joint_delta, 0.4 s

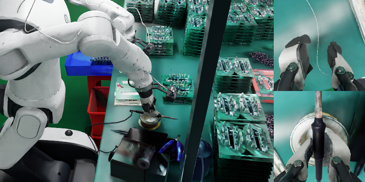R joints 27 -92 -59 -85 103 36 -2, 465 -70 57, 29 -5 -96, -21 -98 -1, 16. L joints 63 -26 -47 -107 28 6 -60, 376 314 38, 26 -13 -96, -45 -89 0, 24. Camera 428 -1014 981, -3 76 -65, 100 4 0

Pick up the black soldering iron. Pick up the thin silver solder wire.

R493496499503502502491515 L500571460431441513476501
